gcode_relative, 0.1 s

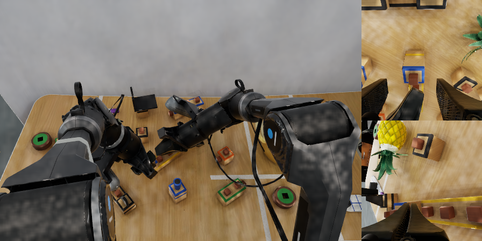R 314 95 57, -11 78 -62, 33 -56 -76, 2. L 277 136 84, 21 -26 -94, 77 64 0, 59. Camera -51 43 661, 60 0 -80, 0 -100 0

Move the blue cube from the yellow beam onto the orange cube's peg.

T1 G91 G1 X0.0 Y0.0 Z0.0 A0.0 B0.0 C0.0 S1.5
T2 G91 G1 X1.8 Y-2.2 Z-7.8 A0.0 B-0.1 C0.0 S55.1
